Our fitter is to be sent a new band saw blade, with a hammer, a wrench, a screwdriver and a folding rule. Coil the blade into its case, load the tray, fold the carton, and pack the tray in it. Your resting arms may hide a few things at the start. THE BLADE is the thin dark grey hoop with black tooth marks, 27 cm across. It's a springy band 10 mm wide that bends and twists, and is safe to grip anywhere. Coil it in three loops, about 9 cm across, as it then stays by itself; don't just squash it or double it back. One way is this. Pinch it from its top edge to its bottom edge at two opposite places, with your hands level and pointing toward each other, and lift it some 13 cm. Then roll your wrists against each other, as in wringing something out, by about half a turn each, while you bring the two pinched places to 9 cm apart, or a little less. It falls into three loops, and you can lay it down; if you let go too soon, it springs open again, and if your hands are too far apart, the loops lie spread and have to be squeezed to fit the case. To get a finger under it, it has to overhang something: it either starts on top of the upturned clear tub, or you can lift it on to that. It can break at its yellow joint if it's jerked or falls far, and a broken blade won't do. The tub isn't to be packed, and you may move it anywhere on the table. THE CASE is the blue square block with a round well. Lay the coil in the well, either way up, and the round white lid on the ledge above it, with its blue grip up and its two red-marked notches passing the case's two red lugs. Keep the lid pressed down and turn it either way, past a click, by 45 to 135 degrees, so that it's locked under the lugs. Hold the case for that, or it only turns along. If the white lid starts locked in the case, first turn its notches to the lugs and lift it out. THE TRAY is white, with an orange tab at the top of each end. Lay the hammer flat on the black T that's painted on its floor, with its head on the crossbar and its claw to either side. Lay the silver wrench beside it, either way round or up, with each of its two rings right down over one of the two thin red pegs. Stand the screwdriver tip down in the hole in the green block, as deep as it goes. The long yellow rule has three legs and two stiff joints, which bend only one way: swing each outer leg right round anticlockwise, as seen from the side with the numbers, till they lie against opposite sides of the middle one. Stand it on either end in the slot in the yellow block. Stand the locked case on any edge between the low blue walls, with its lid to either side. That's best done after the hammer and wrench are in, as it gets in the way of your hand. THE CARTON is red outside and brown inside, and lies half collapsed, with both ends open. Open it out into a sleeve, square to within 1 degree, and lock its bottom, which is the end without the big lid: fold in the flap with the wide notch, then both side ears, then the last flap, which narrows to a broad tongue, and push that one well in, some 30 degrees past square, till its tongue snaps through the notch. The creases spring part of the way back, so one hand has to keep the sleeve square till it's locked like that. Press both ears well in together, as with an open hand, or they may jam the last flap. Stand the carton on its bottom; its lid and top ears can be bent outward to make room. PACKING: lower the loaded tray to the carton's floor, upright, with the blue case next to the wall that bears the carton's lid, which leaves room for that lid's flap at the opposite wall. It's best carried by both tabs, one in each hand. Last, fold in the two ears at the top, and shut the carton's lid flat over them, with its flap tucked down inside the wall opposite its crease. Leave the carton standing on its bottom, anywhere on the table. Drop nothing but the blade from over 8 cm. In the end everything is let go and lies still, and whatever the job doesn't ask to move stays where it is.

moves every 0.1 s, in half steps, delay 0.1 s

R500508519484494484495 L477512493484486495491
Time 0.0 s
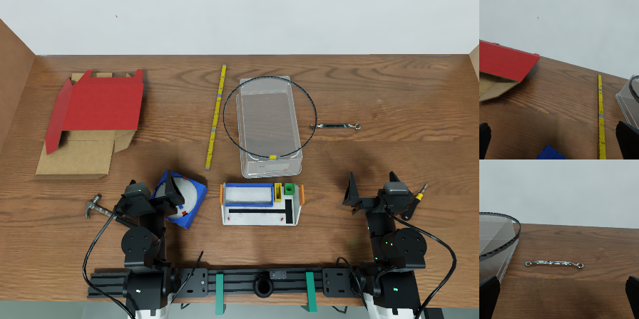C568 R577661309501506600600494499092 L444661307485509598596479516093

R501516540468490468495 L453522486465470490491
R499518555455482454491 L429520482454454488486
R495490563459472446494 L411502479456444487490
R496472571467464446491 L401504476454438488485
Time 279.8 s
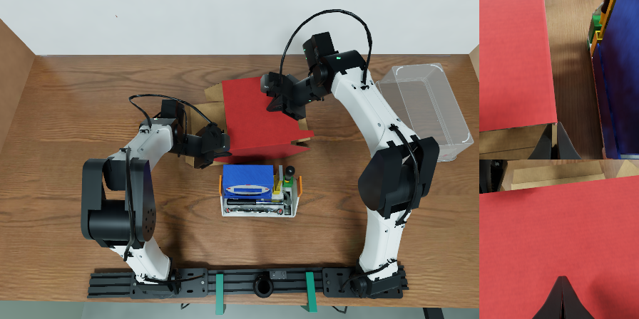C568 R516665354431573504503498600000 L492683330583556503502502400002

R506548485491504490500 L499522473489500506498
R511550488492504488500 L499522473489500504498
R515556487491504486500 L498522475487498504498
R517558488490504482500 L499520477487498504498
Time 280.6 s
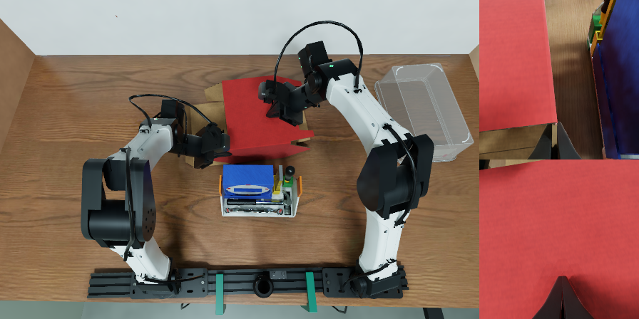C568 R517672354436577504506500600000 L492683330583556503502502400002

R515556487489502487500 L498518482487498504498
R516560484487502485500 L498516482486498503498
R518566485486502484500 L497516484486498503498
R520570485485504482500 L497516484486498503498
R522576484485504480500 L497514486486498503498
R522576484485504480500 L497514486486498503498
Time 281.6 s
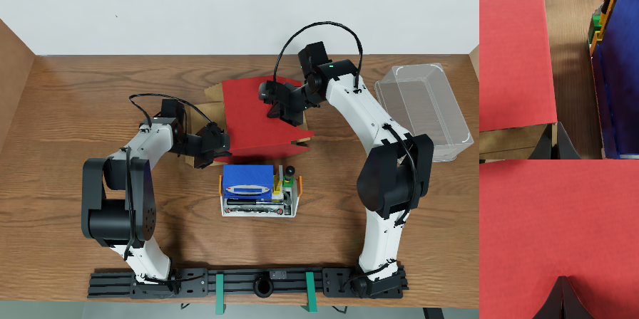C568 R517673354437577504506499600000 L492683330583556502502501400002

R522576482483504480500 L497514486489498504498
R522576482483502480500 L497514486489498504498
R522576482484502482500 L497514486488498502498
R522576482484502482500 L497514486488498502498
R522576482484502482500 L497514486488498502498
R522576482483502480500 L497514486489498504498
R522576482483502480500 L497514486489498504498
R522574484485502482500 L497514486489498504498
R520574485485502482500 L497514486489498504498
R522576482484502482500 L497514486489498504498
R522576482484502482500 L497514486489498504498
R522576482484502482500 L497514486491498503498
R522576482483502480500 L498514488491498503498
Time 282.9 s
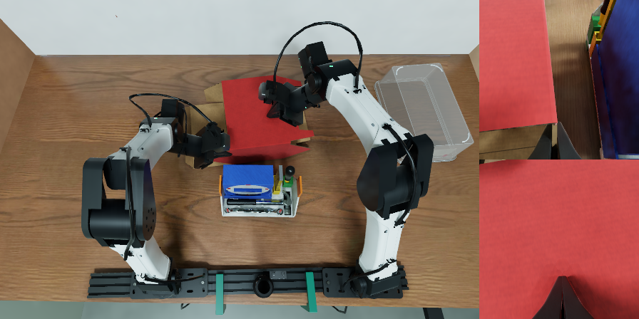C568 R517673354437577504506500600000 L492683330583556501502500400002

R522576482485502480500 L498514488492498503498
R522574484485502482500 L498514488492498503498
R526576489487504479500 L498508494500496500514
R530578494488506477500 L499502498508494497508
R534580501490506476500 L501492502513492494509
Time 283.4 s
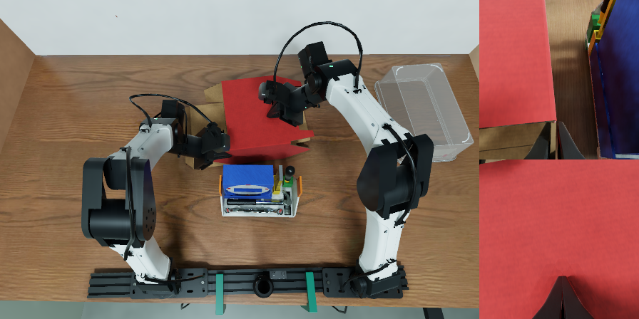C568 R517673354437577504506500600000 L491684329582557501504497400009

R537580504491506473500 L506468513522494491500
R535580503491506473500 L506458513522496489500
R533580504491506473500 L511452513522496489500
R533580504491506473500 L515454514519496487500
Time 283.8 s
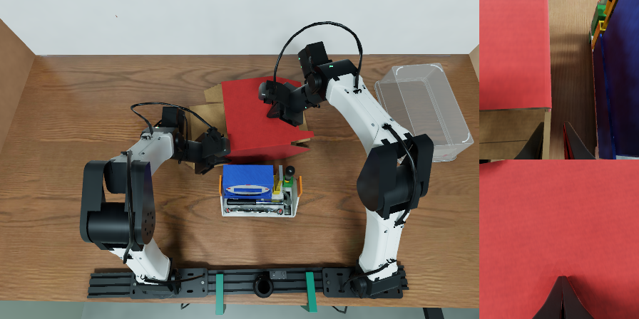C568 R517673354437577504506500600000 L491687328582557506509497400014

R533580504491506473500 L521458512517496488500
R533580504492506475500 L521462512518498490500
R533580504491506473500 L518464511516500491500
R532580502491506473500 L515464508516502491500
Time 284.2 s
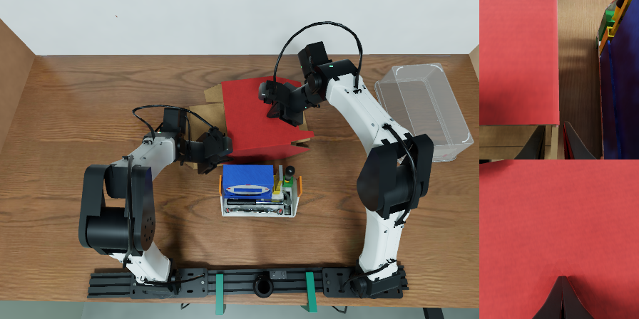C568 R517673354437577504506500600000 L493687329582556510513499401014

R532580502491506473500 L511464507516504491500
R532580502491506473500 L509464508518504492500
R532580502491506473500 L509464508518506492500
R532580502492506475500 L509464508518506492500
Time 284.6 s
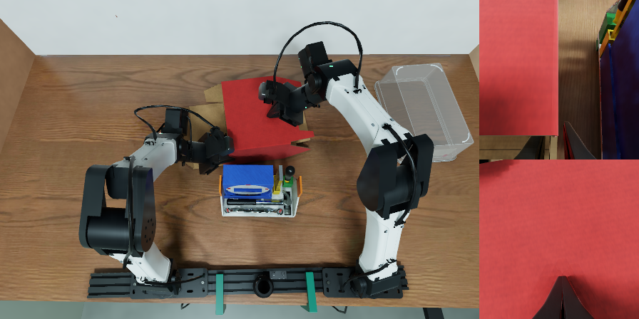C568 R517673354437577505506499600000 L494687329582556510514497401014

R532580502491506473500 L509462508518506492500
R534580501491506473500 L509464508518506492500
R534580499489506474500 L509464508518506492500
R534580499491506473500 L509462508518506492500
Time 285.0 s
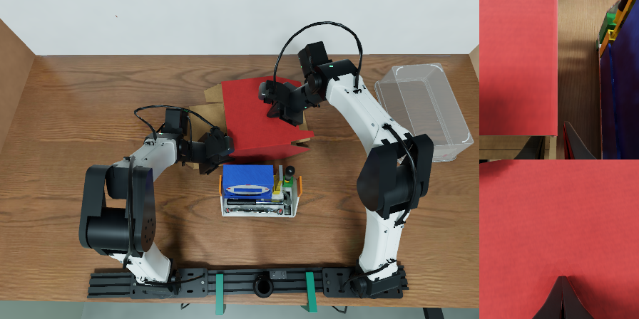C568 R517673354437577505507499600000 L494687329582556510514497401014

R534580499491506473500 L507462508518506492500
R534580499489506474500 L507462508518506492500
R534580499489506474500 L509462508518506492500
R532580500491506473500 L509464508518506492500
R534580499491506473500 L509464508518506492500
R534580499489506474500 L509464508518506492500
R534580499489506474500 L509464508518506492500
R534580499491506473500 L509464508518506492500
R534580499491506473500 L507464508518506492500
R534580499489506474500 L506472504515504493500
R534580499489506474500 L503484503509504495500
R534580499491506473500 L503490501505504496500
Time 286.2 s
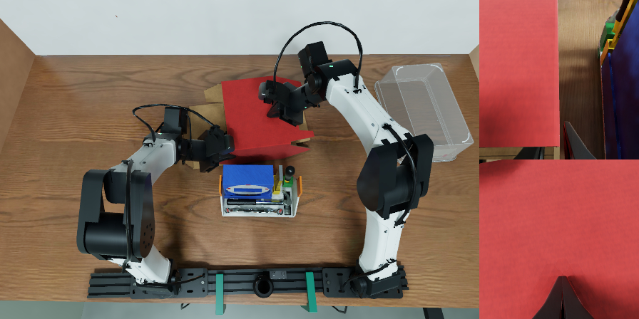C568 R517673354437577505507499600000 L494683330583554512513503401014

R534580499491506473500 L501492502505502496500
R534580499489506474500 L501492502505502496500
R534580499489506474500 L501492502
R532580500491506473500 L501492502
R534580499491506473500 L501492502
R534580499489506474500 L501494502
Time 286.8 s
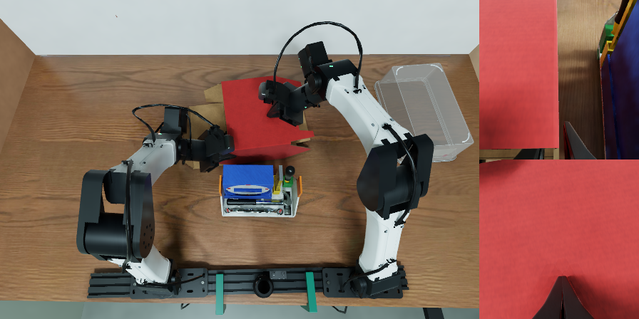C568 R517673354437577505507499600000 L495683330584553512512503401014

R534580499489506474500 L498496501
R534580499491506473500
R532580500491506473500
R534580499489506474500
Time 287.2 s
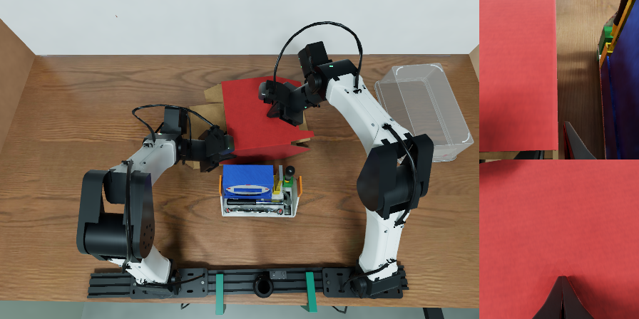C568 R517673354437577505507499600000 L495683330584552512512504401014

R534580499489506474500 L498496501
R534580499491506473500 L499496503503500501486
R534580499491506473500 L499496503502500499486
R534580499489506474500 L499498503
R534580499489506474500
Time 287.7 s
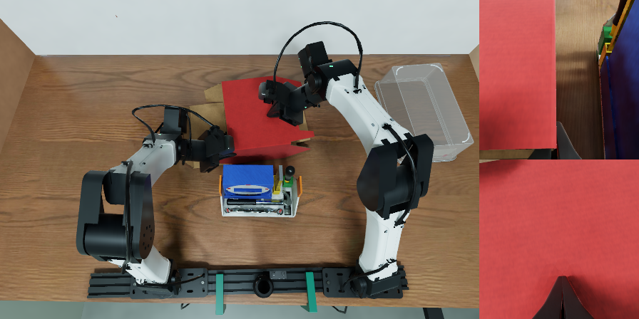C568 R517673355437577505507499600000 L495683330584552512512504401002

R534580499490506476500
R534580499490506476500
R534580499490506476500
R533580498489506474500
R518552498493502485500
R506524498499500496500
R501518497500500500500
R511500496
R522484491495500497500
R541470482496502501500 L496500487492506501499
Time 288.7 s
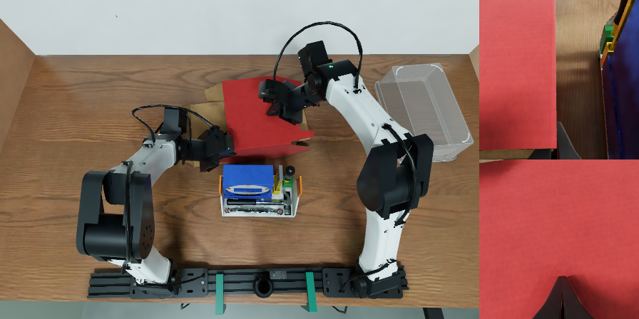C568 R517673355437577506507498600000 L495682330584552513511506401002

R554460484502502506500 L491502478485512501499
R568462471504502513500 L487500479486514503499
R575472452504502518500 L484506489491514503499
R560488453501500516500 L484514495492510503499
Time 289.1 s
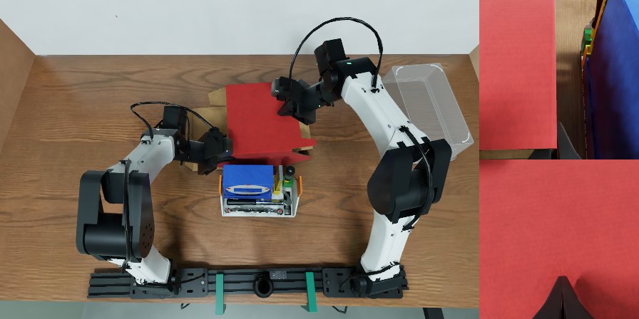C568 R526668353435575507510499599000 L494681325585552503505499400002

R558494453501498516500 L485522501496506506499
R560494451502498518500 L486524503494502508499
R554494455502498518500 L489522504492500509499
R551490458504498518500 L487524504492498509499
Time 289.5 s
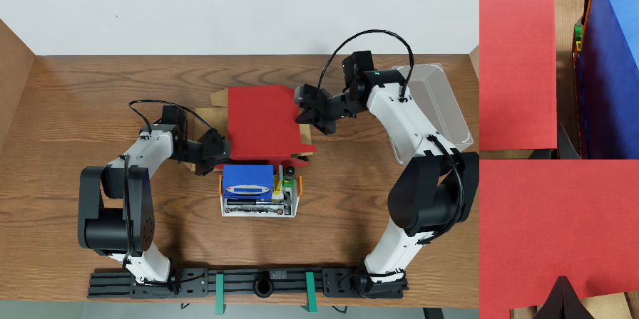C568 R537667346429570508513501599000 L493681324585553499500499400002

R544492456503496516500 L485526507491498511499
R542496455503496516500 L484528508491496511499
R537496460503498514500 L484530508490496514499
R529496465502498512500 L484530508489496512499
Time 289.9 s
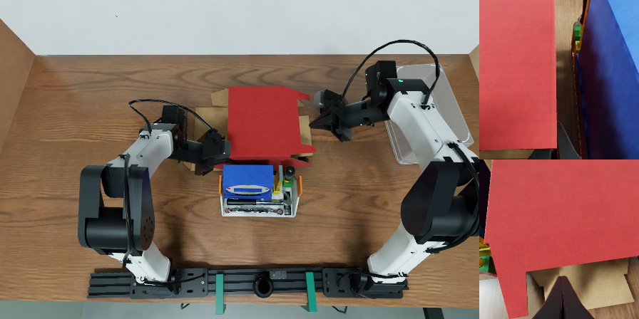C568 R545666342424564511514500599000 L493681324585553499499499400002

R522496470501498510500 L484530508489496512499
R518498471501496508500 L485528507489496512499
R516500472501498508500 L485526505491496511499
R516500473500498506500 L485526505491496511499
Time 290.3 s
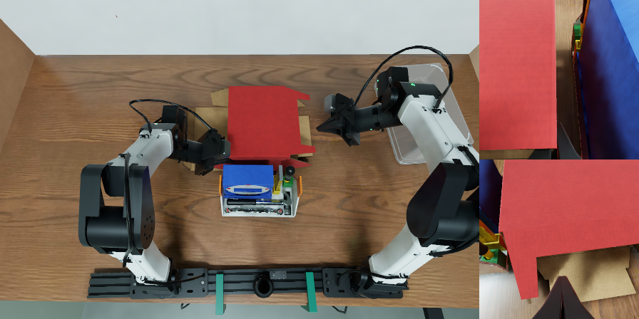C568 R549665340421561511514500599000 L493681324585553499499499400002

R516500473500498506500 L485526505489496512499
R515500476500498506500 L485526505489496512499
R511502477 L485526505489494512499
R506502479 L485526505491494511499
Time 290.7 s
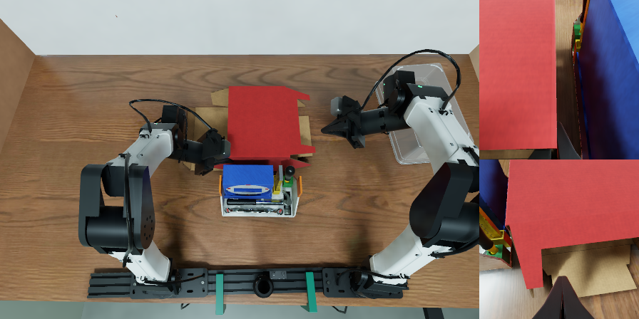C568 R552665338420559511514500599000 L493681324585553499499499400002

R502502480 L485526505489494512499
R501502483 L484526503489494512499
R501502483 L485526505489494512499
R500502487 L485526505489494512499
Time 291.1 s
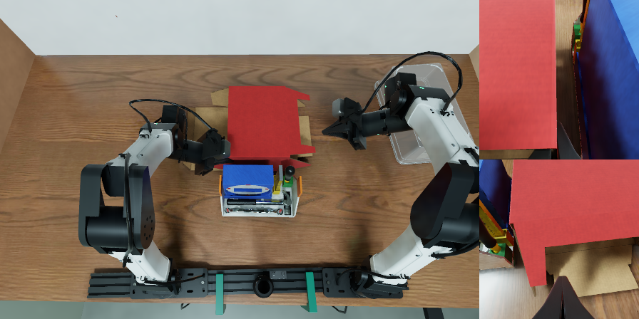C568 R552665337419558511513499599000 L493681324585553499499499400002

R501502489 L484526503489494512499
R501502489 L484526503489494512499
R501502491 L484526503489494512499
R501502491 L485526505489494512499
R501502491 L484526503489494512499
R501502491 L485526505489496512499
R501502491 L485526505489494512499
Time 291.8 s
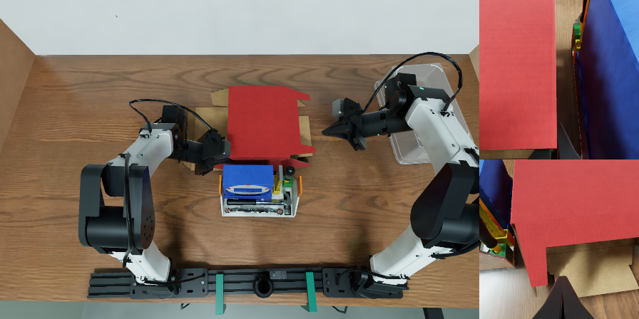C568 R552665337419558511513500599000 L493681324585553499499499400002

R501500491 L485526505491494511499
R500500494 L487524504491494511499
L486524503489494512499
L486526503489494512499
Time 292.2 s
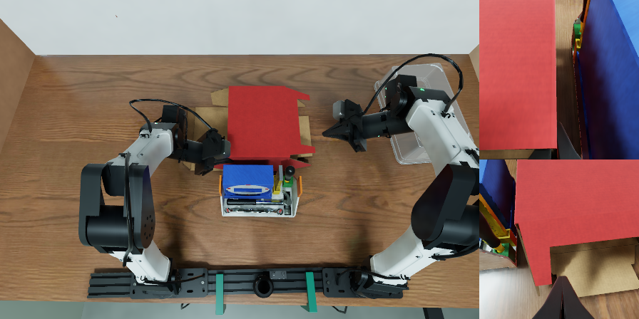C568 R552665336419558511513500599000 L493681324585553498499499400002

L486524503491494511499
L486524503491494511499
L486524503489494512499
L486524503489494512499
L486524503489494512499
L487524504491494511499
L487524504491494511499
L487522504490496509499
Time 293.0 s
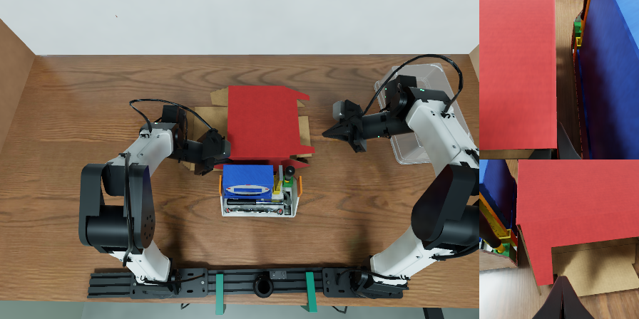C568 R552665336419558510513500599000 L493682324584554498499499400002

L488522502490496509499
L489522504492496509499
L489522504492496509499
L489522504492496509499
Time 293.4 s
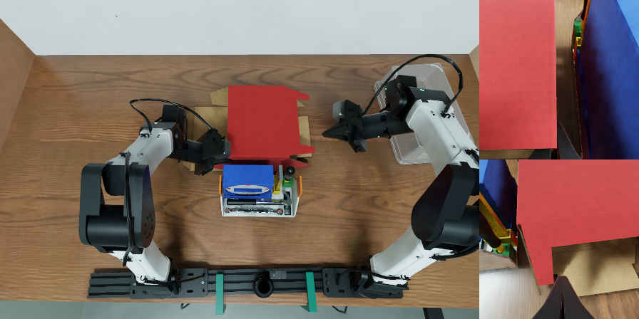C568 R552665336419558510513500599000 L493682324584554498499499400002

R489518491500494500500 L489522504492496509499
R475534481500486500500 L489522504492496509499
R465552476500480500500 L489522504492496509499
R458560480502478499500 L489518504492496509499
R458570487502484499500 L490516501495496510499
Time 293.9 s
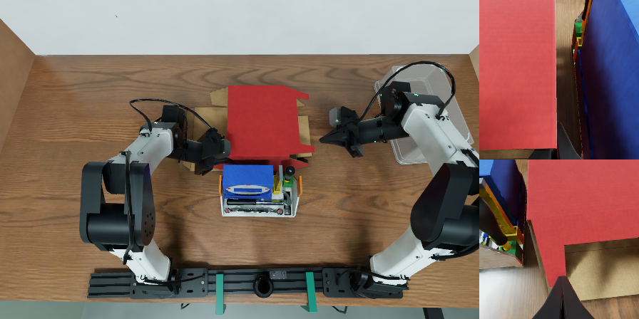C568 R550669332418558507508500600000 L493682325585553498499497400002

R462580494497490499500 L490516501497496509499
R465580495492496501500 L490516501497498509499
R461578496487498500500 L491514499496498508499
R452570495485500501500 L494514500498498507499
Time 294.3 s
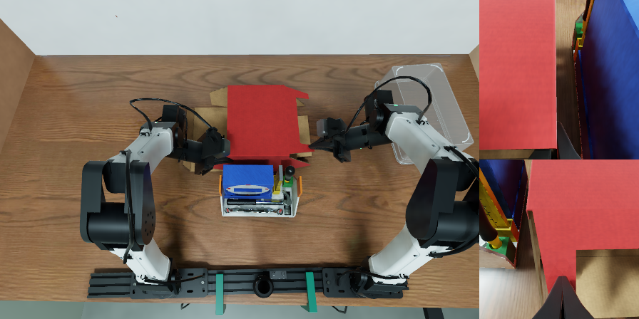C568 R545678332418558506503494600000 L493682325585553498500496400002

R442566492485500501500 L494514500498500507499
R433556488483500499500 L495512497498500507499
R429548488481500500500 L497512499498500507499
R426536487480500498500 L497512499500500506499
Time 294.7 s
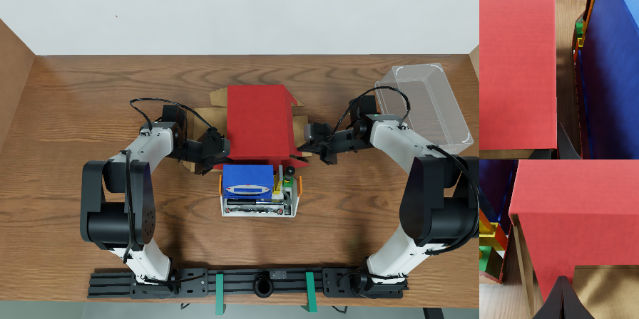C568 R538684333418557507502492600000 L493682325585553498500496400002

R426528487480500498500 L497510499500500506499
R430518487481500500500 L497512497498500507499
R437510487484500501500 L497512497498500507499
R453512486485500501500 L499510496498500507499
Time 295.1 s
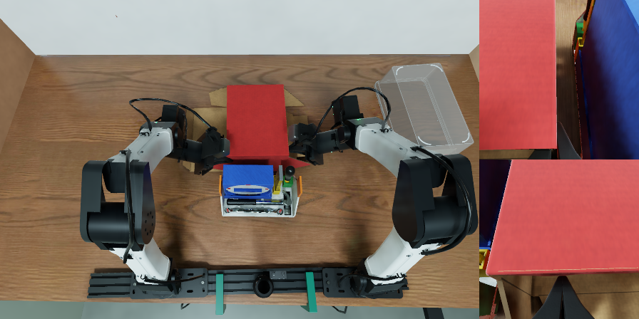C568 R529685333419558506503495600000 L493682325585553498500495400002

R463512485488498502500 L499510496498502507499
R497512491491500503500 L495514497499500509499
R522512497493500504500 L492516501499500511499
R549514501496502506500 L492516501499500511499
